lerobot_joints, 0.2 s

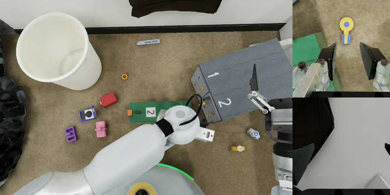R joints -90 82 38 111 -28 22 3, 464 -243 474, 98 13 18, -1 -80 61, 100. L joints 36 -86 34 -68 41 37 63, 318 -100 74, -4 -17 -98, -97 24 0, 37. Camera 306 1 860, 19 8 -98, 3 -100 -7
{"right_j1.pos": -90.3, "right_j2.pos": 82.1, "right_j3.pos": 37.7, "right_j4.pos": 111.4, "right_j5.pos": -28.4, "right_j6.pos": 22.4, "right_j7.pos": 3.1, "right_grip.pos": 100, "left_j1.pos": 35.8, "left_j2.pos": -86.4, "left_j3.pos": 34.1, "left_j4.pos": -68.4, "left_j5.pos": 41.3, "left_j6.pos": 37.1, "left_j7.pos": 62.8, "left_grip.pos": 38}

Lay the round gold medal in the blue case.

{"right_j1.pos": -90.3, "right_j2.pos": 82.1, "right_j3.pos": 37.7, "right_j4.pos": 111.4, "right_j5.pos": -28.4, "right_j6.pos": 22.4, "right_j7.pos": 3.1, "right_grip.pos": 100, "left_j1.pos": 35.8, "left_j2.pos": -87.1, "left_j3.pos": 33.9, "left_j4.pos": -66.1, "left_j5.pos": 40.8, "left_j6.pos": 35.4, "left_j7.pos": 62.0, "left_grip.pos": 38}
